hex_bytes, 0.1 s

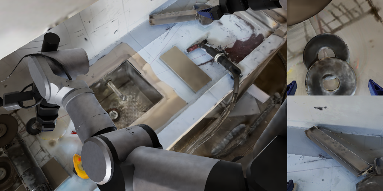R 212 582 617, -61 60 52, 65 0 76, 103. L -317 723 274, -48 87 -12, -25 0 97, 83. Camera 756, 0 90 44, 100 0 0

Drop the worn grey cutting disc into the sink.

8008008008008008000007F680180C80080080034C
